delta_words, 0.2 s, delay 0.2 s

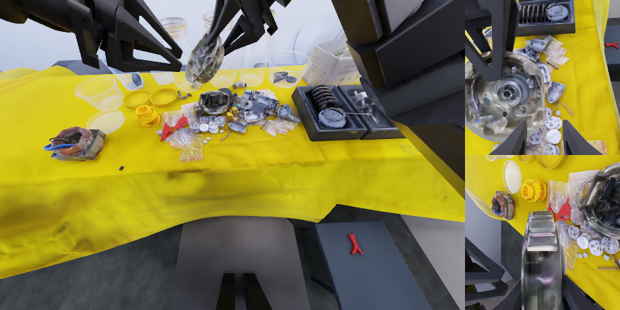R -29 106 295, -72 67 -18, 64 74 20, 27. L -93 98 233, 79 58 18, 12 15 -98, 29. Base. Camera 281, 0 87 50, 100 1 0

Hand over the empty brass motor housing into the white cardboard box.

R right 13 down 5 near 4 tipnear 1 ccw 3 tipright 2 close 27 L left 15 up 6 away 3 tipaway 8 cw 8 tipleft 2 open 1 B500500502
